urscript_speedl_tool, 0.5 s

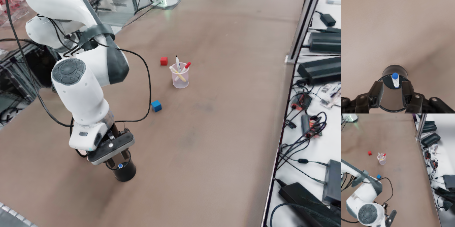R -240 617 374, -1 100 1, -83 0 -55, 30. Camera 751, -8 74 67, 99 11 0

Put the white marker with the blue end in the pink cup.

speedl(in_tool([0.000, 0.000, 0.021, 0.00, 0.00, 0.01]), a=5)
rq_move(136)
